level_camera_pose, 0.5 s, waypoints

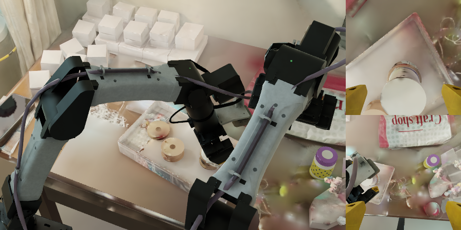R 225 736 629, 15 87 46, 94 2 -34, 94. L 99 950 711, 29 95 10, 34 0 -94, 86. Camera 1052, 0 77 64, 100 0 0
R556684407515587546594502466094 L525738428529595510534500406086

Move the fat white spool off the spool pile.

L523741428526596510535500406085
